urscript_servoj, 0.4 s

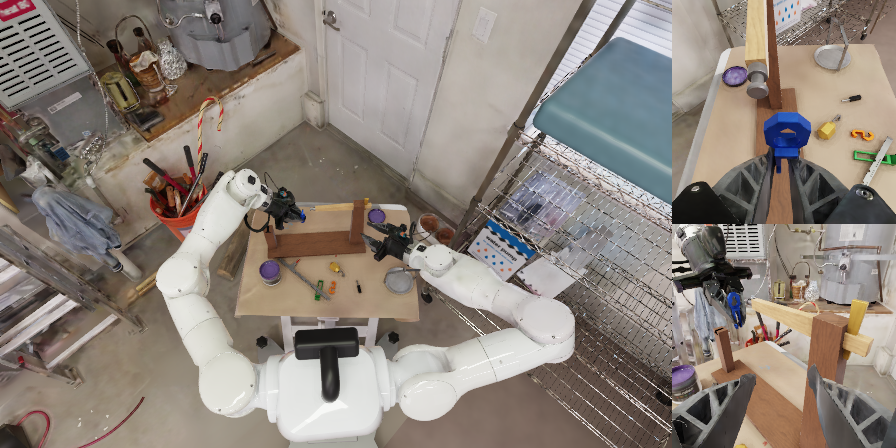R joints 53 -22 -77 -119 90 -13 9, 469 -129 267, 63 71 -31, 75 -66 0, 39. L joints 1 -55 0 -59 -42 14 -73, 537 84 222, 1 -66 -75, -100 3 -3, 12. Camera -99 3 1283, 50 -3 -86, -3 -100 2
servoj([0.9318, -0.3872, -1.3385, -2.0756, 1.5715, -0.2311, 0.1633]) # right
rq_move(137) # right
servoj([0.0184, -0.9548, 0.0027, -1.0306, -0.7392, 0.2494, -1.2751]) # left
rq_move(218) # left

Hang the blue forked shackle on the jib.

rq_move(136) # right
servoj([0.0420, -0.9829, -0.0193, -0.9753, -0.7825, 0.2815, -1.2579]) # left
rq_move(255) # left
